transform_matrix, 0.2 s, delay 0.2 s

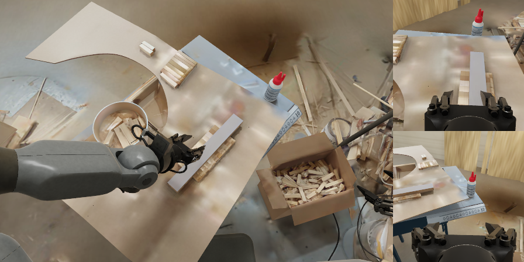R 302 -443 251, 76 33 -57, 40 -92 1, 89. L 483 -1 150, 53 -51 -68, -68 -73 2, 55. Camera 116 24 961, 45 -3 -89, -6 -100 0
right matrix: 0.517 0.401 0.756 0.302 0.233 -0.916 0.327 -0.443 0.823 0.007 -0.567 0.251; gripper: 0.089
left matrix: 0.508 -0.679 0.530 0.483 -0.449 -0.734 -0.510 -0.001 0.735 0.021 -0.678 0.150; gripper: 0.055

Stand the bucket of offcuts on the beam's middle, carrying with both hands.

left matrix: 0.586 -0.604 0.540 0.495 -0.406 -0.796 -0.450 0.064 0.701 0.045 -0.712 0.202; gripper: 0.030
